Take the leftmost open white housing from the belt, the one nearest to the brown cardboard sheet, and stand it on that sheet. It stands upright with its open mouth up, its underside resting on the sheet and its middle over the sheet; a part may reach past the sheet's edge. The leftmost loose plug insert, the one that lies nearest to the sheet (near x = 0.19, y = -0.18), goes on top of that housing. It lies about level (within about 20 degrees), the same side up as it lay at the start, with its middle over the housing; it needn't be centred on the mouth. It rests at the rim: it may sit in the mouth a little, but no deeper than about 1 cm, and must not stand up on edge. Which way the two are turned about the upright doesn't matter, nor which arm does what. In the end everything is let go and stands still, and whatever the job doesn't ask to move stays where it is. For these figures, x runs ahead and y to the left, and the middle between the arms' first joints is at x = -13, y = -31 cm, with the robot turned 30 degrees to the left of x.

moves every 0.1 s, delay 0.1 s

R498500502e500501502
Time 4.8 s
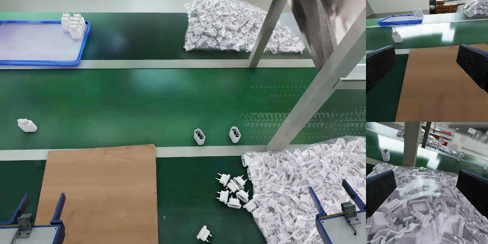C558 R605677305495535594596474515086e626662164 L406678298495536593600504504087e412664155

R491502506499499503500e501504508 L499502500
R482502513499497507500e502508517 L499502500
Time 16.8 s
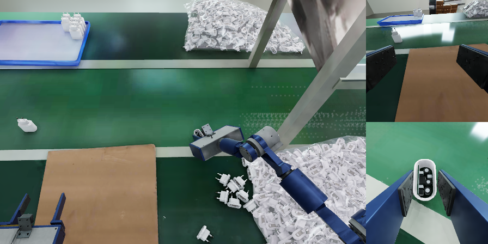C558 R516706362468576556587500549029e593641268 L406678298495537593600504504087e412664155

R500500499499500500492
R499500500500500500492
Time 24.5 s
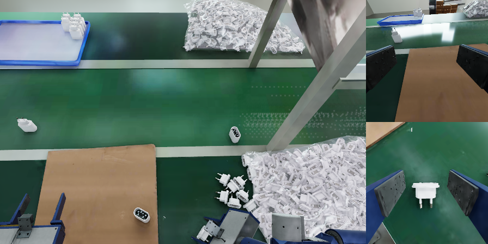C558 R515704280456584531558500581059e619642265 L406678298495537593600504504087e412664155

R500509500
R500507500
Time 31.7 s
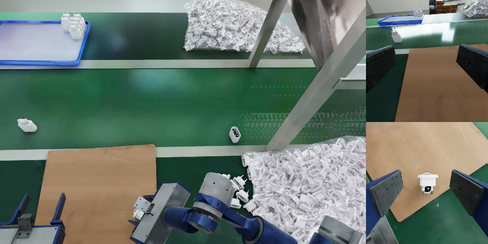C558 R471684290453585525548500588066e571646256 L406678298495537593600504504087e412664155

hold
hold
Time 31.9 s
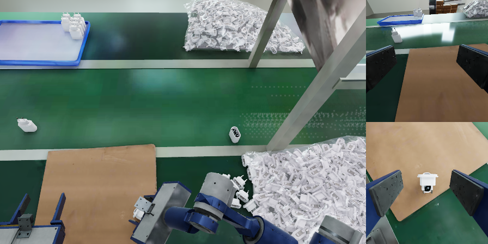C558 R471684290453585525548500588066e571646257 L406678298495537593600504504087e412664155

hold
hold
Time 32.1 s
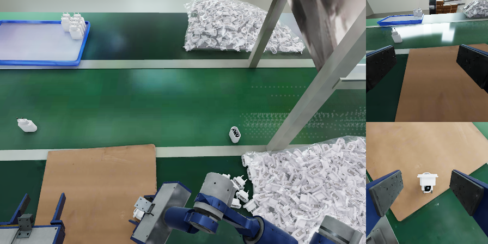C558 R471684290453585525548500588066e571646257 L406678298495537593600504504087e412664155

hold
hold
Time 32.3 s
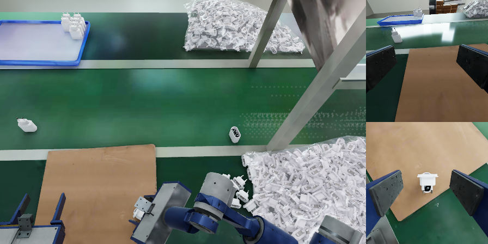C558 R471684290453585525548500588066e571646257 L406678298495537593600504504087e412664155

hold
hold
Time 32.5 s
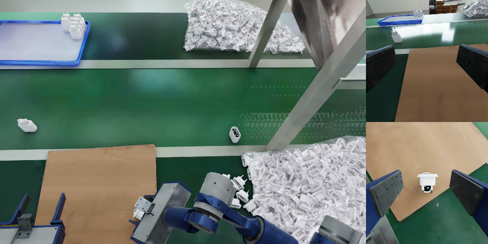C558 R471684290453585525548500588066e571646257 L406678298495537593600504504087e412664155

hold
hold
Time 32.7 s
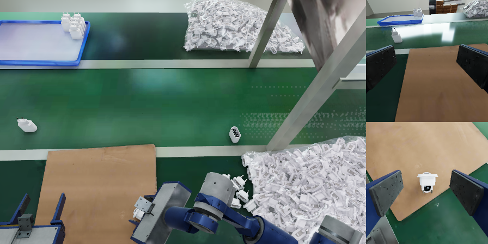C558 R471684290453585525548500588066e571646257 L406678298495537593600504504087e412664155

hold
hold
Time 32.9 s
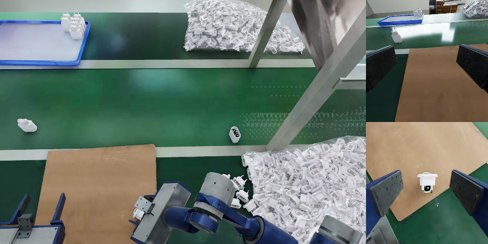C558 R471684290453585525548500588066e571646257 L406678298495537593600504504087e412664155

done
